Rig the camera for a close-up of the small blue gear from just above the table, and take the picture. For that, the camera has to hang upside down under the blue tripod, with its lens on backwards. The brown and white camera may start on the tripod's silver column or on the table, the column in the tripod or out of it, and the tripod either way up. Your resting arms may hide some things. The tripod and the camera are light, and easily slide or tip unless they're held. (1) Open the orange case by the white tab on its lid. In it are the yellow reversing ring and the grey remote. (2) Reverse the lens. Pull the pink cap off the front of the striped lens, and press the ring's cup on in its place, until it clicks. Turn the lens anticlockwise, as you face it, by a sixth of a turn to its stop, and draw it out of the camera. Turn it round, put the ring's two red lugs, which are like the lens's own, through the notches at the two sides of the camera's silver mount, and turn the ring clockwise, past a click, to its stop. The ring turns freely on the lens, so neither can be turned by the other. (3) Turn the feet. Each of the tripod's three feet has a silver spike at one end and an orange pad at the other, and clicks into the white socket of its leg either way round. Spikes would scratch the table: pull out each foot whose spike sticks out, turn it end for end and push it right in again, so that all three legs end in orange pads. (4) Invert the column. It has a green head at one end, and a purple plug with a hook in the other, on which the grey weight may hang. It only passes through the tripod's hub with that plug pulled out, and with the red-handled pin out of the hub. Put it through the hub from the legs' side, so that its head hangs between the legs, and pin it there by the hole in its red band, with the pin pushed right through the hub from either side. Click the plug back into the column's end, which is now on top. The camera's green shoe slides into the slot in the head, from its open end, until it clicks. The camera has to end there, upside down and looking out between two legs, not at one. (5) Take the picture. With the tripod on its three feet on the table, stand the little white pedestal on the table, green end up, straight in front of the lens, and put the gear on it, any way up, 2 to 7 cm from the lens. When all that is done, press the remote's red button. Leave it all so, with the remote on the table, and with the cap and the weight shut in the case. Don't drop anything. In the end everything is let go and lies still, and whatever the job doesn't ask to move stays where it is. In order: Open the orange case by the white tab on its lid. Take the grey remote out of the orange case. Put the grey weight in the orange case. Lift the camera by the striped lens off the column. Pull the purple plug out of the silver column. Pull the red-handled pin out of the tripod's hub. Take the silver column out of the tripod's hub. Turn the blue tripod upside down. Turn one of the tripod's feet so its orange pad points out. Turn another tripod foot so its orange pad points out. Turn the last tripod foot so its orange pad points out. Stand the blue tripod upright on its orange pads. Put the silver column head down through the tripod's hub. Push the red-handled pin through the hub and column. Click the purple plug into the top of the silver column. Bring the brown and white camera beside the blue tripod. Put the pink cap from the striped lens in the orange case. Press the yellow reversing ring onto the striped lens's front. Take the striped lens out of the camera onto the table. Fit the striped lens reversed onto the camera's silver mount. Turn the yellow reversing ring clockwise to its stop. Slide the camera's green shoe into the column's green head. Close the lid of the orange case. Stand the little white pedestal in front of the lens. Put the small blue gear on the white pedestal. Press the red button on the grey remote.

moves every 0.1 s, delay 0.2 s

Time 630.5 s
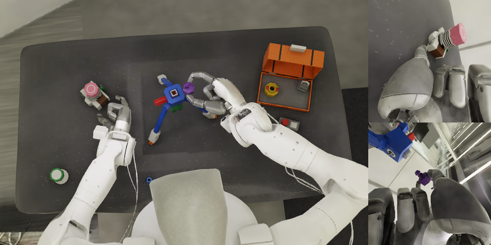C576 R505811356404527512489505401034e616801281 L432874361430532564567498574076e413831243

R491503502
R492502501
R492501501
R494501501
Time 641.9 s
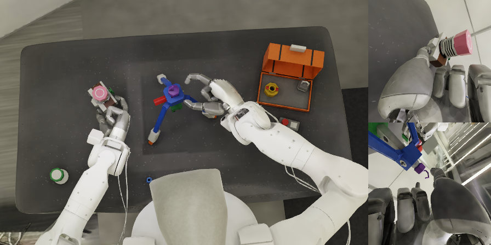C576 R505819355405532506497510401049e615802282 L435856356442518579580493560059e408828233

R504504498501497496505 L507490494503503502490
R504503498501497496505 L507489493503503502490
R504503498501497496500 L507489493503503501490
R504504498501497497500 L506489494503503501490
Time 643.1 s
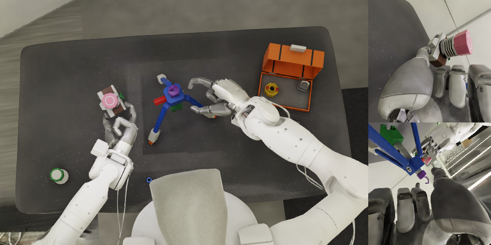C576 R509823352411546495513514402053e618798281 L445844348453504588588490547059e402823227

R504503498502497496500 L507489494503504501490
R504503498501497496500 L507489493504504501490
R504504498501497496500 L508489493504503501490
R504503498501497497500 L506491495503503501490
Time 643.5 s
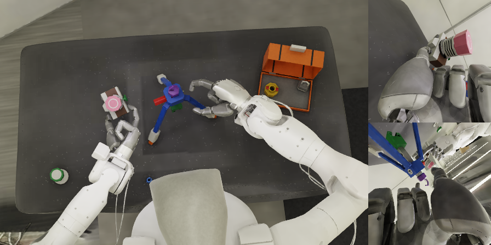C576 R511824351414551492518515403053e618797280 L448839345458500591590489542059e400820226

R504503498501497496505 L506492495502504501490
R504504497501496495505 L508491493501505501490
R505505497501496495500 L509491493502505501490
R505505497501496496500 L509491493502505501490
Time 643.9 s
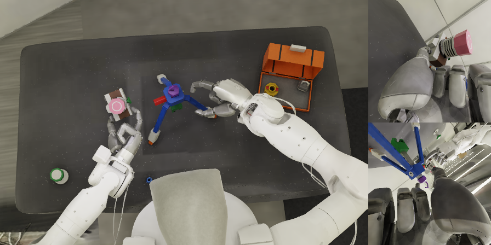C576 R512826350418556488524515404056e619796280 L451836342464497593593490536059e399818224

R505504497502496496500 L509491493502505501490
R505504497502496495500 L509490493502505501490
R503502498501498497500 L505494496501503500490
R504503498501497497500 L506495497500505500490
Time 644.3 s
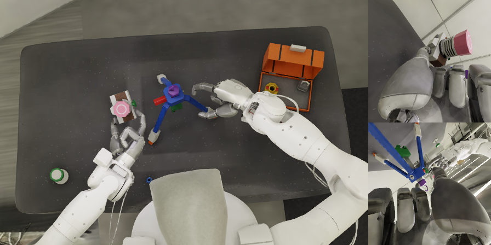C576 R514827349423562485531515406056e619795280 L455833339471494595595490529059e397815224

R505505497501495495500 L509494495499507500490
R506505496501495494500 L510493493499508501490
R506505496502495494500 L511493493500508501490
R505505497502496494500 L509494494500506500490
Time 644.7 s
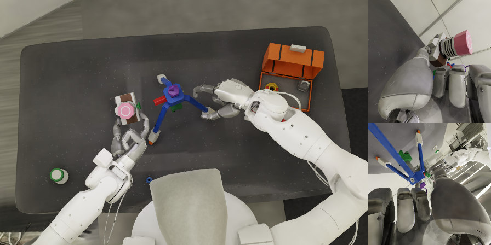C576 R516829347428567481537514408056e619793281 L458831337480496598598491520059e395812223

R505505497502495494505 L509494495499507500490
R506505496502495494505 L510493494499508500490
R506505496501495494500 L511492494499508500490
R506506496501494494500 L511493493499508500490
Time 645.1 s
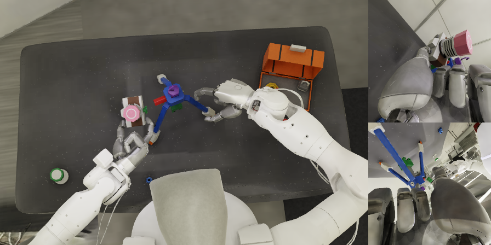C576 R518831346436574478545513412060e619792281 L463828335490497599599492509059e393808223

R505505497502495495500 L508494495500507500490
R505504496502496495500 L508495495500507501490
R505505496501495494500 L510494494499507501490
R506506496501495494500 L511493494499508500490
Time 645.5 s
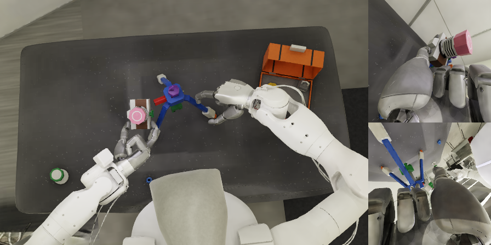C576 R520833344444579476552511415060e619791282 L467826332502499600600493498059e391804224

R506505496502495494500 L511493494499508500490
R505504496502496495500 L509494495499506500490
R505504496501495495505 L509494495499507500490
R506506496501494494505 L510494494499508500490
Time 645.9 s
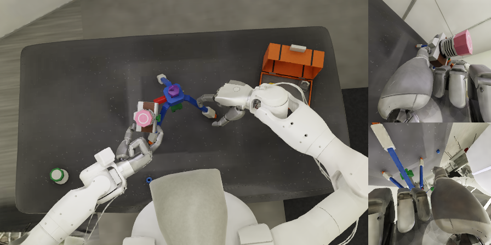C576 R523835343452584474559508419060e619790282 L471824329512501599599493488059e390802225

R505506496502495494500 L511494494499508500490
R505506496502495494500 L511494494499508500490
R505504496501495495500 L508495495499506501490
R505504497501495495500 L509499496499505501490
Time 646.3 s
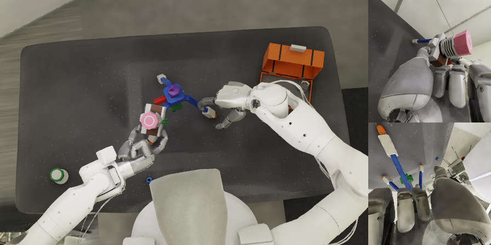C576 R525838341462588472565504425064e618789283 L476822327524503597597493476059e390802226

R505505496502495494500 L512503497499506501490
R505505495502495494500 L513504497499506500490
R506505495502495494500 L512504497498505500490
R504504497501496495500 L509503497498504501490
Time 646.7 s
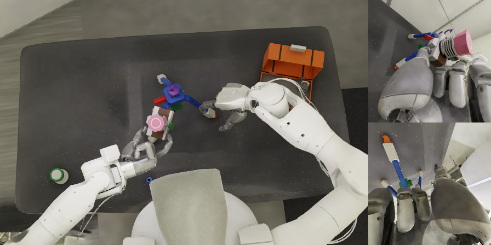C576 R527840339472592472571500429064e618788284 L480823325532505594595494468059e390803227

R502502499500498498500 L508505499499503501490
L509508500
L509510500499502501490
L509510500
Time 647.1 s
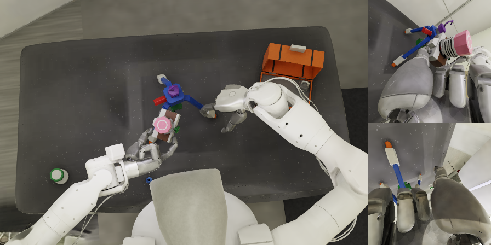C576 R528841339477593472573498432064e618787285 L484826324537508593593494464059e392807229

L509509500499502501490
L509509500498502501490
L509510500
L506506501
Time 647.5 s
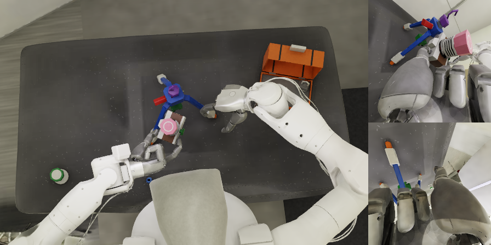C576 R528841339477593472573498432064e618787285 L488831324539511591592495461059e394811231

L505506501499501500490
L507509501498501501490
L509510500
L509510500499501501490
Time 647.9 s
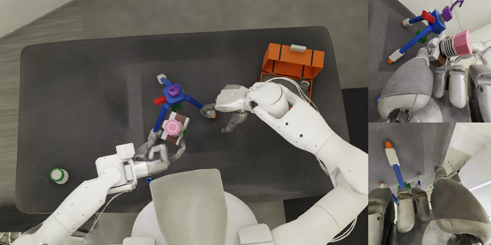C576 R528841339477593472573498432064e618787285 L490834324540513591592495460059e396815232

L508511501
Re500495501 L508510501499502501490
Re500494502 L508510501
L508510501499501501490
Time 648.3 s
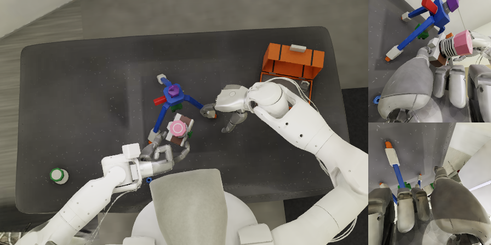C576 R528841338477593472574498432064e618787285 L494839324541515590591496459059e399818234

L509510500498501501490
L509510500
L509510501499501500490
L508510501498501501490e504504507
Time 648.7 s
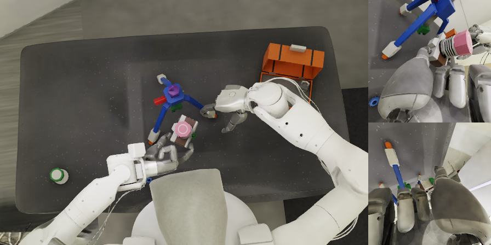C576 R528841338477593472573498432064e618786285 L497844324542518589590497457059e401821236

L508510501e504503507
L508510501499501501490
L509510501
L508510501499501501490
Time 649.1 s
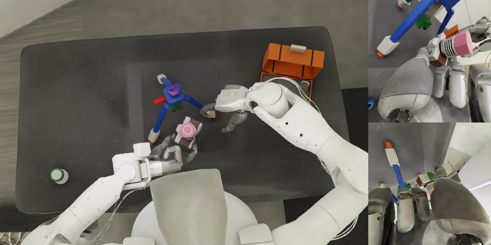C576 R528841338477593472573498432064e618786285 L501849325543521588590497456059e404823238

L508509500498501500490
L509510500499502500490
L509511501499502501490
L509510501
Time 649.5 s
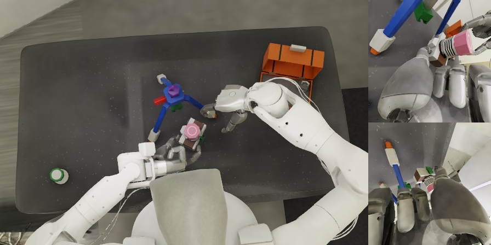C576 R528841338477593472573498432064e618786285 L504854325545523586589497454059e407826240

L509510501499501501490
L509510500498501501490
L508510500
L508510501499501500490
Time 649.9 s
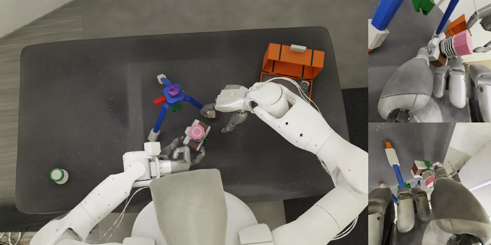C576 R528841338477593472573498432064e618786285 L507859325546526585588498453059e410828242

L508510501499501500490
L508510500499501501490
L508510500498501501490
L508510501
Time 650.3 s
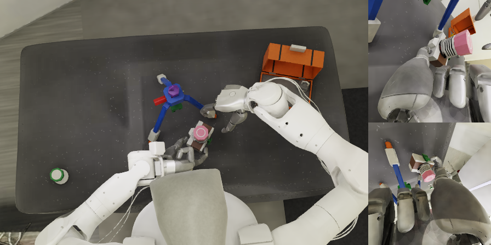C576 R528841338477593472573498432064e618786285 L510864325547528584588498452059e412831243

L507509501499501500490
Re499495501 L506508500
Re499494502 L506507500500501500490
L505506501
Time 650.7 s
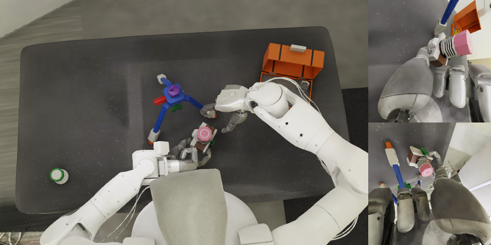C576 R528841338477593472573498432064e618785285 L513868325547530583587498451059e415832245

L505505501499501500490
L505504500e501499506
L503503500e500498506
L501503501
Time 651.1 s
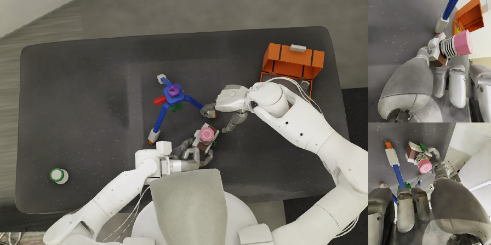C576 R528841339477593472573498432064e617784285 L515871325548532582586498450059e417833246

L501504501
L501504501
L500503501
L500503500
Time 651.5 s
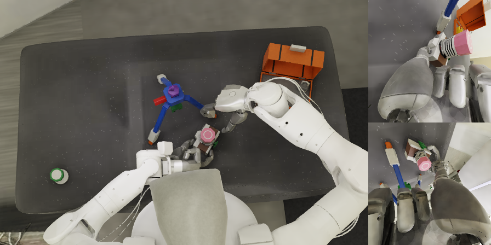C576 R528841339477593472573498432064e617784285 L515873325548532582586498450059e417833247

L501503500
L501502500
L501502500
L501503500
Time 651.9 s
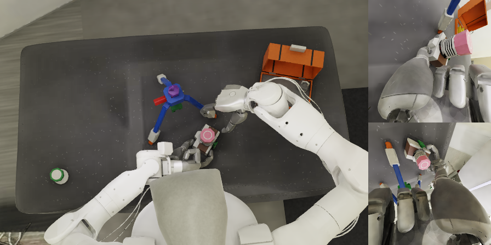C576 R528841339477593472573498432064e617784285 L515875325548532582586498450059e417833247

L501503500
L501502501
L501502501
L500502500
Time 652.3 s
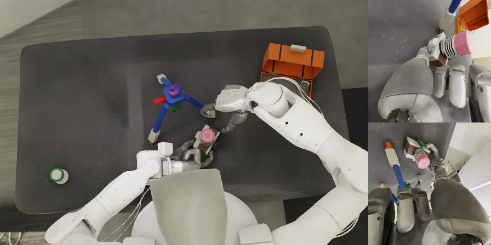C576 R528841339477593472573498432064e617784285 L515876325548532582586498450059e418833247

L500503500
L501502500
hold
hold
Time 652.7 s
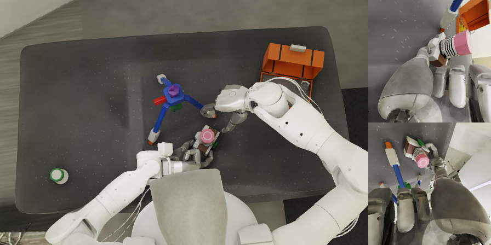C576 R528841339477593472573498432064e617784285 L515877325548531582586498450059e418833247

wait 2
R498506498
R497511496
R498514494
R498514495500501500500
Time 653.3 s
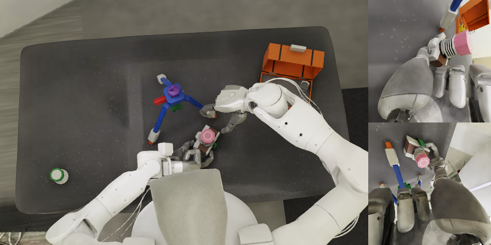C576 R528843338477593472573498432064e617785285 L516877325548531582586498450059e418834247

R498511496
R498511496
R497513495
R497513494500501500500
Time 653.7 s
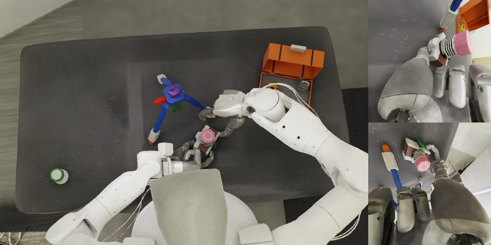C576 R527848336476593472573498431064e617786285 L516877325548531582586498450059e418834247

R498512495
R499512496
R499507498
R499506498500501500500
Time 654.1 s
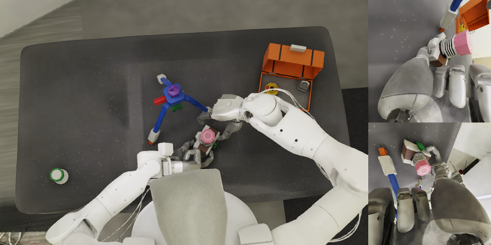C576 R526853334476593473572498431064e617788285 L516877325548531582586498450059e418834247

R499508497
R499508496
R499507497
R498507498
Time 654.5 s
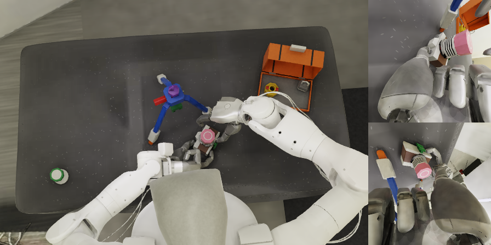C576 R525856333476593473571498430064e617789285 L516877325548531582586498450059e418834247

R499506498
R499506498
R499505498500501500500
R499505498
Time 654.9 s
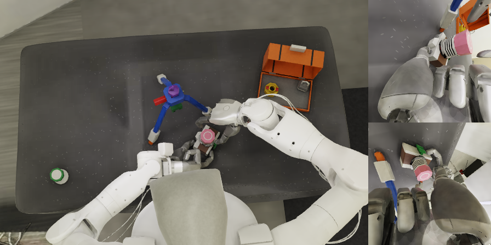C576 R525858333475593473571499430064e616790285 L516877325548531582586498450059e418834247

R500504498
R500503499
R500503499
R500503499
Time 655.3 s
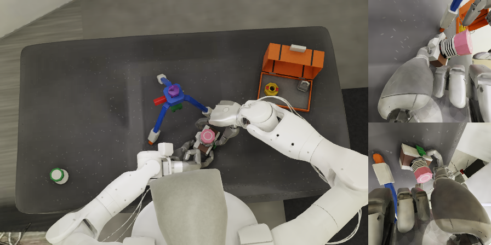C576 R524860332475593473571499429064e616790285 L516877325548531582586498450059e418834247

R499504499
R499504499
R499504498
R499504498
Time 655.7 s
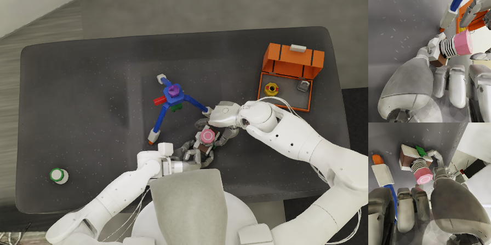C576 R524861332475593473571499429064e616791285 L516877325548531582586498450059e418834247

R499504499
R500503499
R500504499
R500503499
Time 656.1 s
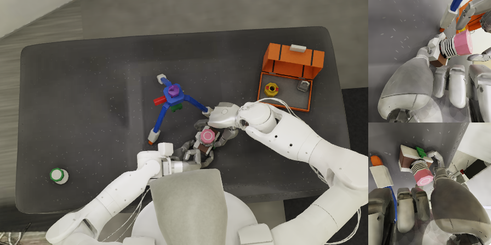C576 R524862331475593473571499429064e616791285 L516877325548531582586498450059e418834247

R500501499500500500465
R500500499500500500465
R500501499499500499487
R500501500499500499489
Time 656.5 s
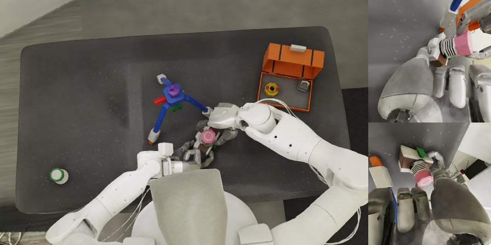C576 R524863331475593473571499429044e616792286 L516877325548531582586498450059e418834247

R500501500500500500489
R501500499500500500489
hold
hold
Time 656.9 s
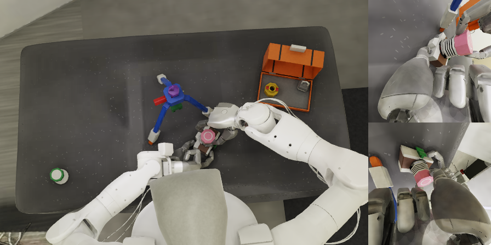C576 R523863331475593473571498429044e616792286 L516877325548531582586498450059e418834247

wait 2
R500495500
R500489500
R500488500
R500488501
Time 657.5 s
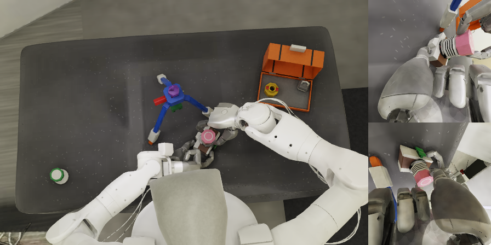C576 R524861331476593473571498429044e616791285 L516877325548531582586498450059e418834247

R500487501
R500488501
R500494500
hold
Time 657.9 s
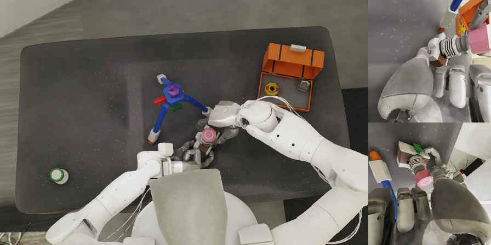C576 R524856331476593473571498429044e617789285 L516877325548531582586498450059e418834247

hold
hold
R500494501
R500488501
R500485501
